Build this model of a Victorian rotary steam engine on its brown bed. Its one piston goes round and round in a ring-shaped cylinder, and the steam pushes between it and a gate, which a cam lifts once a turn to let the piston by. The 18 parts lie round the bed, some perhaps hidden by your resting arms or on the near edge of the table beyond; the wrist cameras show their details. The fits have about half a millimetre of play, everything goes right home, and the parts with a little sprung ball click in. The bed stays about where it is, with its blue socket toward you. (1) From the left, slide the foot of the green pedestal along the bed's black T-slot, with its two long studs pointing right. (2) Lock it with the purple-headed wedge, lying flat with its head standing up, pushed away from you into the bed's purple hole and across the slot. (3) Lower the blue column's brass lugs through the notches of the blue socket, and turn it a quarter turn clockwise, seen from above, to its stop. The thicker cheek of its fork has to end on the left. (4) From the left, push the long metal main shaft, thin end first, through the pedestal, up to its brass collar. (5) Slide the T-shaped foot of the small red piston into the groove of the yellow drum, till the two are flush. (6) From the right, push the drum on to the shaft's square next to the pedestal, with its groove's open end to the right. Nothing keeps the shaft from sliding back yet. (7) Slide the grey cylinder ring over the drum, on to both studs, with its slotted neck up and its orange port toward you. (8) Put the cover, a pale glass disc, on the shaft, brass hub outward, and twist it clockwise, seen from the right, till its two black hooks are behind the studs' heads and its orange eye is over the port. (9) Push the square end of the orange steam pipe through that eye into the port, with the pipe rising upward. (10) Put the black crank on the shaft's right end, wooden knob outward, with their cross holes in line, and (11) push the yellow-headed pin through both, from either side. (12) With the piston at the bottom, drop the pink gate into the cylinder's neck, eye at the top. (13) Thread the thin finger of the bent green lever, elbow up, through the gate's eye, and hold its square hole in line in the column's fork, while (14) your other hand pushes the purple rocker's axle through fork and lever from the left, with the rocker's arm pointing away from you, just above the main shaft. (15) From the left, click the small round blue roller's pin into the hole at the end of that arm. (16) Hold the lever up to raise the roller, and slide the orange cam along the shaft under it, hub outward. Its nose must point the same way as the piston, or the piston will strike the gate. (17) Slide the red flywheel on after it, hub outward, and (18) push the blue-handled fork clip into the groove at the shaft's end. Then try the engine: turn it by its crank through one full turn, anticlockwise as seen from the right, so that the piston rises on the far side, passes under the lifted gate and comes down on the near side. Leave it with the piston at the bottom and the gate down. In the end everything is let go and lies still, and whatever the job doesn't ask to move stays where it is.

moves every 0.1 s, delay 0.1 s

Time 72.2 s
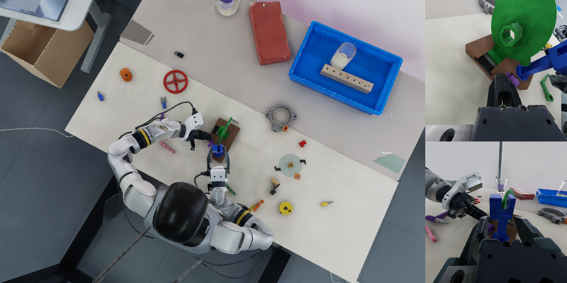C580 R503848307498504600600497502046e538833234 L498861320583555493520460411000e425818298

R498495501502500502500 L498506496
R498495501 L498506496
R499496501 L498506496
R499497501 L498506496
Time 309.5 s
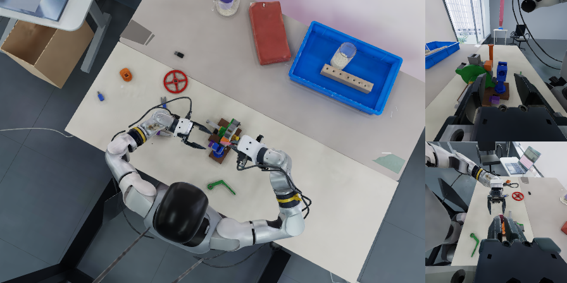C580 R511806306426556538543497590006e555793248 L497837311591513460460500408049e424816298

R506521523486509481495
R507522522486509482495
R507520520488508483495
R507516516490506487495
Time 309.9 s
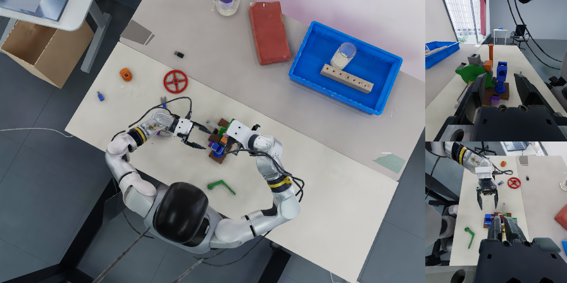C580 R512811314443575534550498587006e551788258 L497837311591513460460500408049e424816298

R507515511493505490495
R506514509495504493495
R503512507496503494495
R502509506497503495495
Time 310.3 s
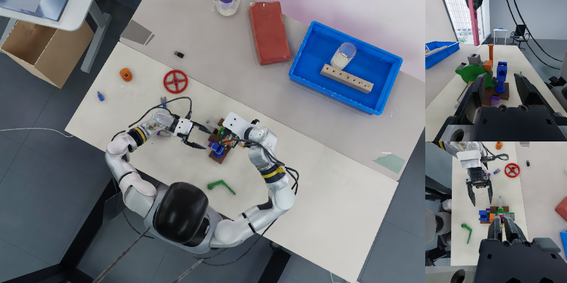C580 R513815317452582531553499585006e547786264 L497837311591513460460500408049e424816298

R502508506498502495495
R503508506498502495495
R502508506498502495495
R502505504499501496495
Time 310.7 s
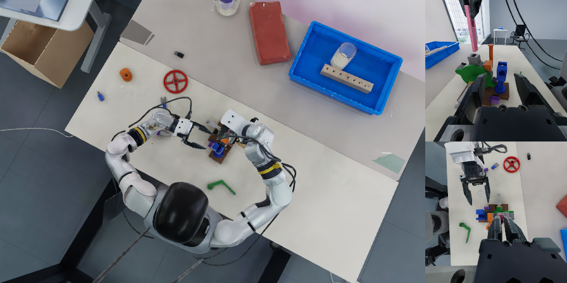C580 R513818319456585529554499584006e546786266 L497837311591513460460500408049e424816298

R502503503
R502501502
hold
hold
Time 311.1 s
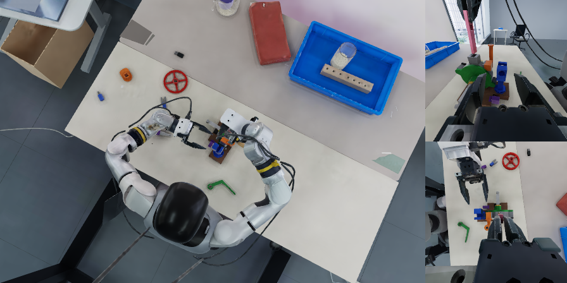C580 R513818319458586529555498584006e545786266 L497837311591513460460500408049e424816298

hold
hold
hold
hold
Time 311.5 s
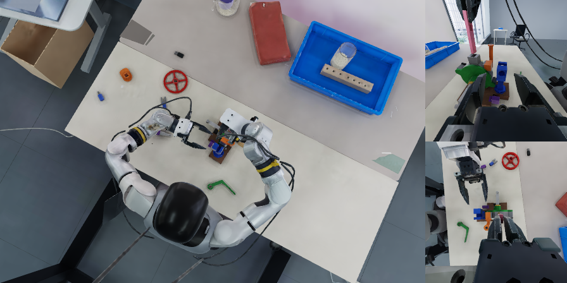C580 R513818319459586529555498584006e544786267 L497837311591513460460500408049e424816298

hold
R498501501498499498495
R495502503497498496495
R495503503496497496495
R499503501497499498495
R502502500
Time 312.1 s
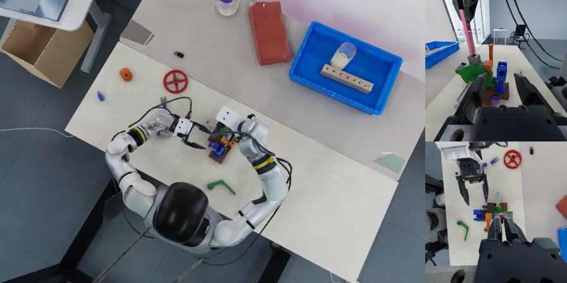C580 R512819320461588526552498585006e543785269 L497837311591513460460500408049e424816298

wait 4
R501502500
R501504500
R501506500500499501495
R501507500
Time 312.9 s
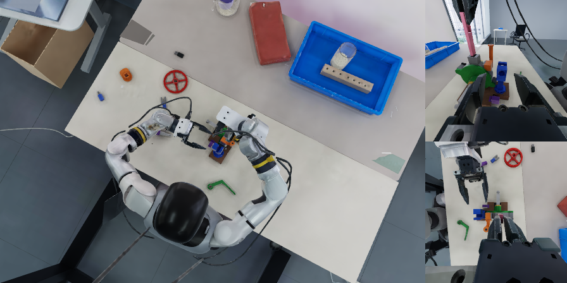C580 R512820320461589525552499585006e543785269 L497837311591513460460500408049e424816298

R501506500500499502495
R501506500
R500505500
R499502500
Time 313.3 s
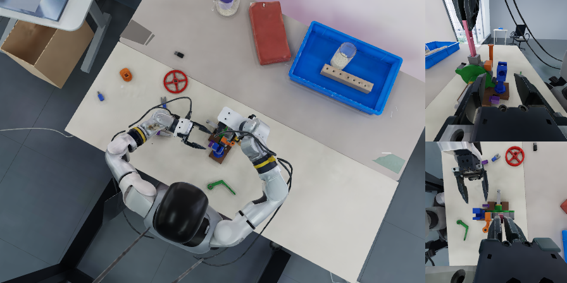C580 R513822320459588524551500586006e543786269 L497837311591513460460500408049e424816298

hold
hold
R499504500
R498507500
R498506500
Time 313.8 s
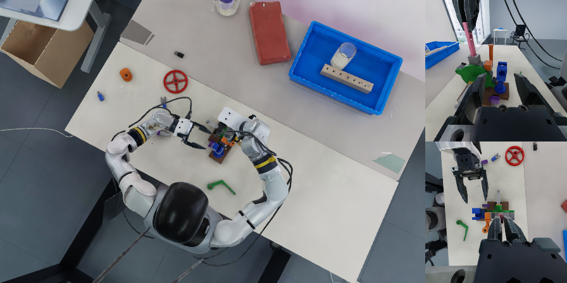C580 R513823320459588524552500586006e543787269 L497837311591513460460500408049e424816298

R498506500
R498507500
R498506500
R498506501
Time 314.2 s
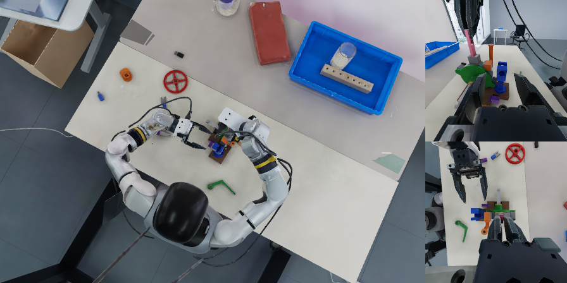C580 R513825320459588524552500585006e543788269 L497837311591513460460500408049e424816298

R498507501
R499506500
R499507500
R499507500
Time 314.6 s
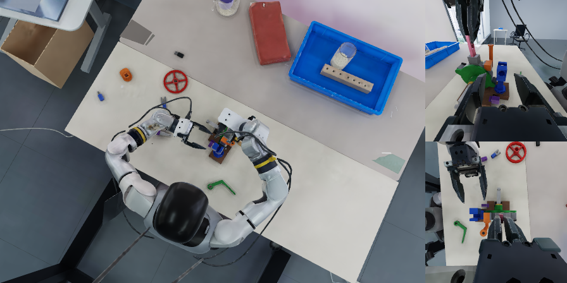C580 R513827320459588524552501586006e544790269 L497837311591513460460500408049e424816298

R499506500
R499505501
R499505501
R499505501
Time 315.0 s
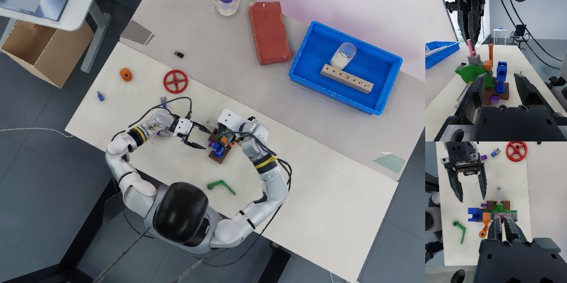C580 R512829320459588524551501586006e544791269 L497837311591513460460500408049e424816298

R499505500
R499504500
R499503500
R499503500
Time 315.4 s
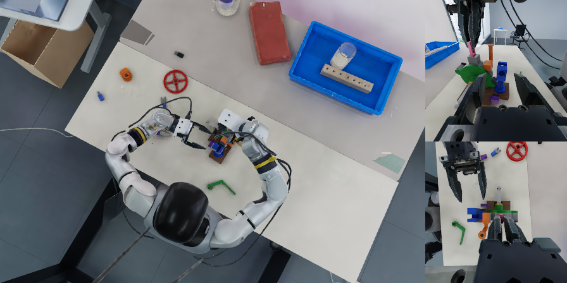C580 R512829320459588524551501586006e544791269 L497837311591513460460500408049e424816299

R499503500
R499503500
R500503500
R500500500
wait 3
L489495499503507501491
R499499500 L477489498507515501491
R500499500500500500514 L472487497510519500494
R500499500500500500511 L473485497510520499500
R503491496500500500508 L478488492510520499500
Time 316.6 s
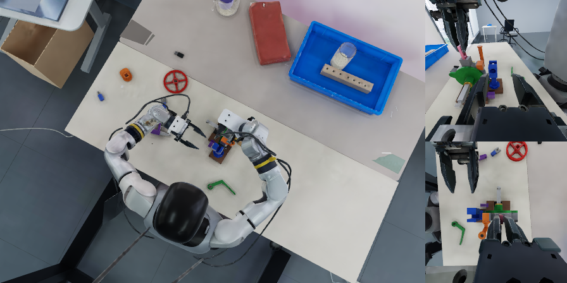C580 R512830321459588524551500586016e544791268 L489834308580518443441507419041e424814300

R507482492501501501500 L482491490511519499500
R510476488 L486495487512519500500
R508474487501501502500 L488497486513519501500
R505474479502504503500 L489500485511518501500
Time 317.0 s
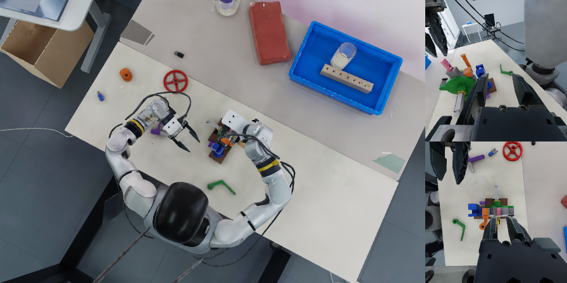C580 R516824319461588527553498584016e546789265 L484831305567526430426517435041e425811302

R503474471503508505500 L491503484507516500500
R501476467504508505500 L492504486505513501500
R504481465505510506500 L492505486507513501500
R508484464506513507500 L493505485509515501500
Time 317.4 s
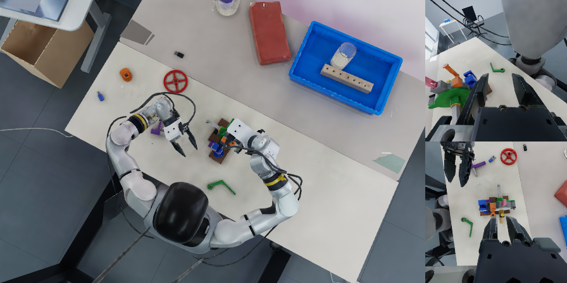C580 R519815308460584536562496578016e551787256 L481832299550535421414523455041e428803306

R507488472505510506500 L495504489508512501500
R508490474506510505500 L496506489509513501500
R515493474508513506500e507498450 L497507487511515501500
R522499472509517507500e502493432 L498509485514518501500
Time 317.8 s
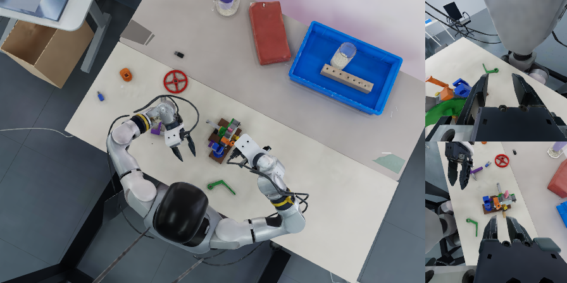C580 R525813298463579548575496566016e554786241 L479834294536545418407526473041e430800307

R520501477511516508500 L499510485515519501500e513486506
R518507485512513509500 L500512485515519501500e516485507
R520504493515513507500 L499515485514518502500
R509498503515507507500 L499512489508511502500
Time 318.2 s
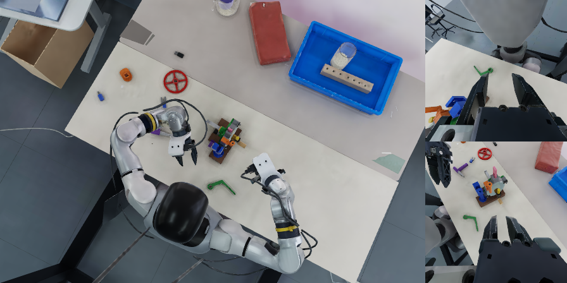C580 R535817290471575559587495549016e550779221 L479836289519558421404528497041e433797309

R512514501510508511500 L501510492508510501500
R523525499506512509500 L504510493510510501500
R528526498505513506500 L505509493510511501500e516490504
R530529500504513504500 L505510494511511501500e517489504
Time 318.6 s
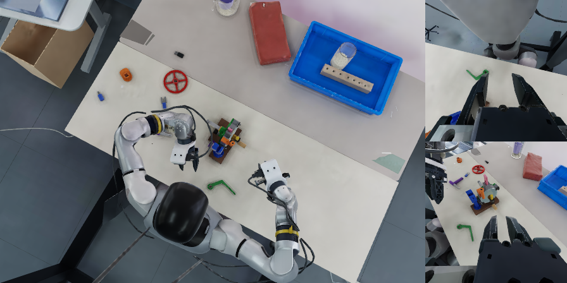C580 R540822291471562573592498538016e546773218 L480840285506567426405526516041e438796310

R530531503504511504500 L505511494510511501500
R530533504503511503500 L505512493510511501500
R523522502501508501500 L509514494512512501500
R513511499499505500500 L512516494515514501500
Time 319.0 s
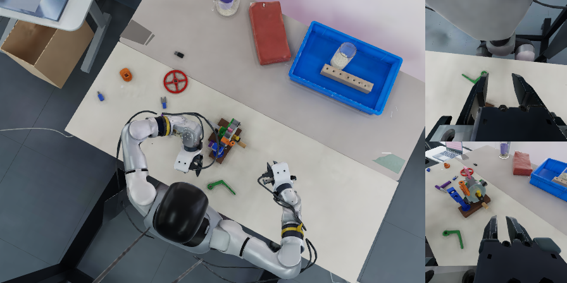C580 R548831293476557579596500529016e550778220 L481844282495575435408522533041e445794311

R507504497 L516518494516516501500
R504503496 L518517494517516501500
R504503496 L523517495516514500500
R504503496 L525515496515511500500
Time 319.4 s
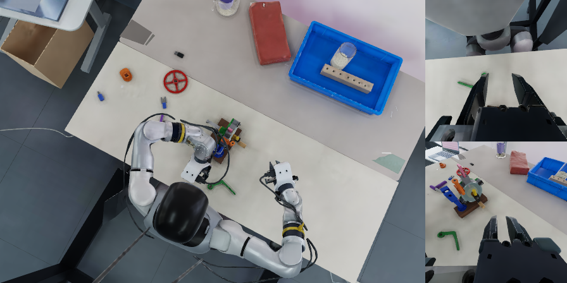C580 R549831293477557579596500528016e551780220 L485850278482584449416514553041e454795310

R503503497 L525513497513508500500e535498490
R502501499 L518508502509503499500
L514507502507503500500
L512507502506502500500
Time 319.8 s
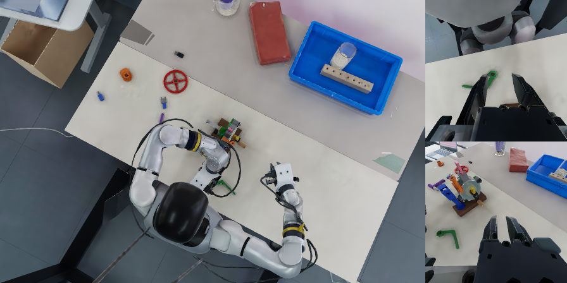C580 R550832292479558578596500527016e550779220 L492854276477590463423507564041e465795307

L513507500507504500500
L511505503507502500500
L510504502506502500500
L510504502505502500500
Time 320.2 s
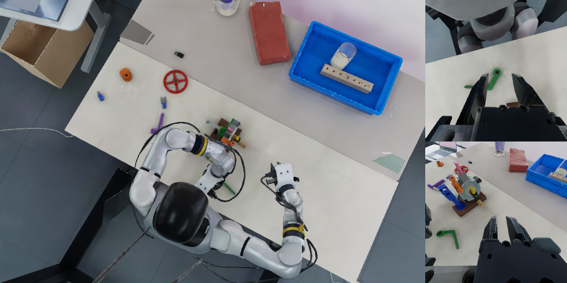C580 R550832292479558578596500526016e550779220 L495856274475591468427503568041e470796305

L510504502505502500500
L510504503505502500500
L507502503504501500500
L505501504503500500500e506494496
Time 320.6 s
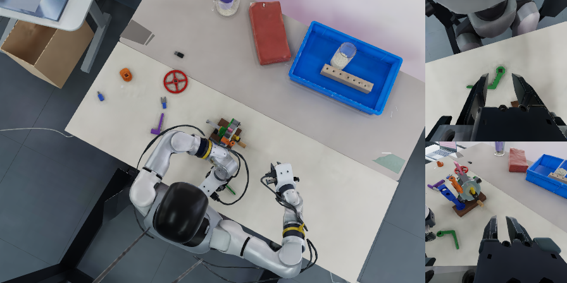C580 R550832292479558578596500526016e550779220 L498858274474592472429501570041e473797304

L503500504e504493498
L502500502
L502499500
L503499501
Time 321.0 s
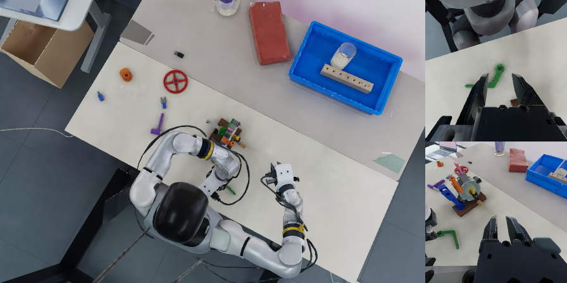C580 R550832292479558578596500526016e550779220 L498858274473593474430499571041e474796303

L503499501
hold
hold
hold
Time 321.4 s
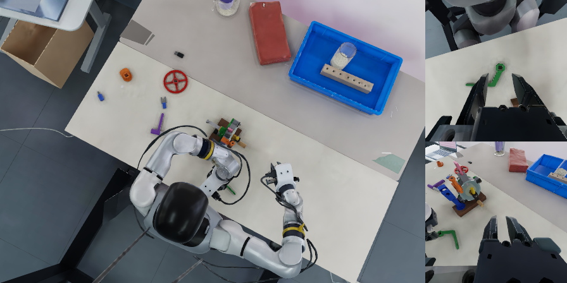C580 R550832292479558578596500526016e550779220 L498858275473593474429499570041e474796303

hold
L499506500500501498500
L497512501499501497500
L497511502
L496512502
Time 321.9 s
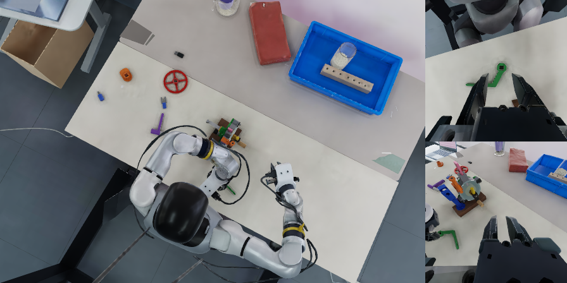C580 R550832292479558578596500526016e550779220 L498860275476593474429501570041e474797303

L497511501
L497513500500502499500
L498509501
L498508500
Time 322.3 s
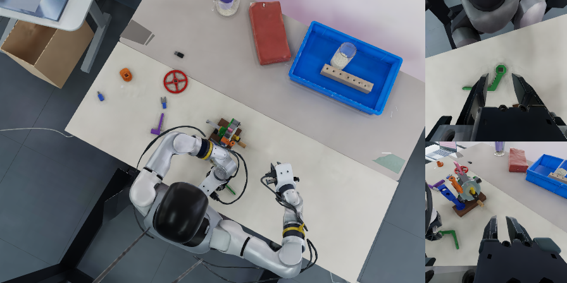C580 R550832292479558578596500526016e550779220 L498863275476593473430503571041e473799303

L498508500
L497510499
L497511500
L498508500
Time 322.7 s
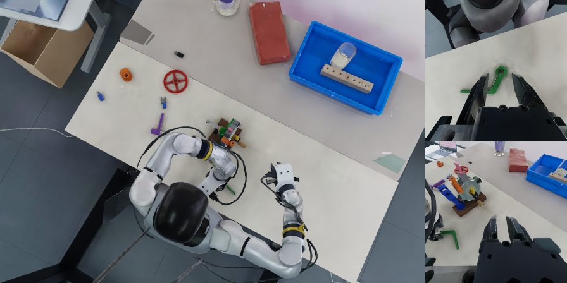C580 R550832292479558578596500526016e550779220 L497865274476593473430503571041e473800303

L499505501
L499503501
L499503501501500500460
L499503500501500500460
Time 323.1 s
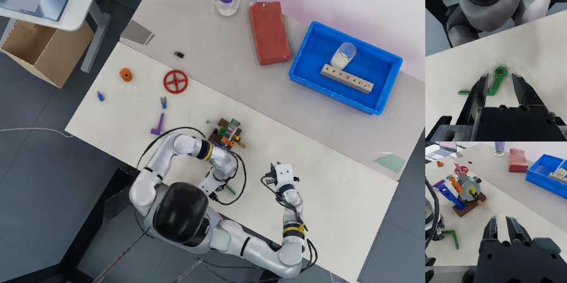C580 R550832292479558578597500526016e550779220 L497866274477593473430503571034e473801303

L499502500500500500474
L499502500500500500480
L499502500500500500480
L499502500500500500480
L499502500
L499502500
L499502500
L499502500
L498502499
L498502500
L499502500
L499502500
L499502500
L501487497498499500490
L503472495496498500490
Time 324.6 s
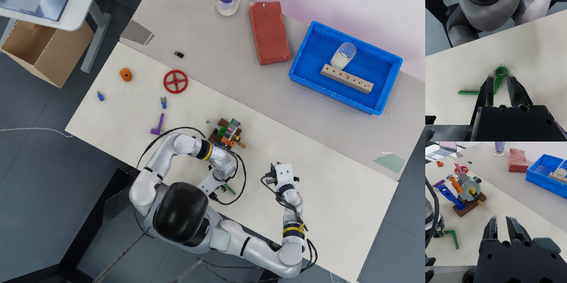C580 R550832292479558578597500526016e550779220 L497866275477594473429503571020e473799303

L505459492493497499490
L510458485487495498490
L513459481483493498490
L513467482484495498490
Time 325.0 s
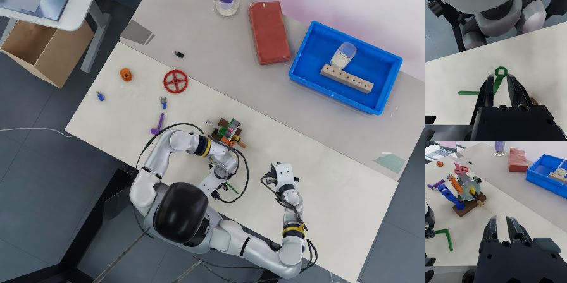C580 R550832292479558578597500526016e550779220 L500853271480590462426511566020e471795304

L515466485485494497490
L516464484483493496490
L514468486485493497490
L515467486484493497490
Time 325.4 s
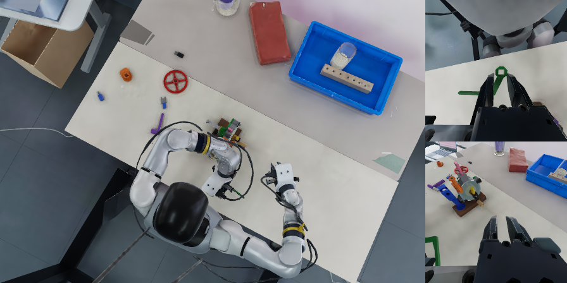C580 R550832292479558578597500526016e550779220 L504843266485582445422524557020e471793305

L517464485483492497490
L514469488486494496490
L515467489485493496490
L516464489483492497490
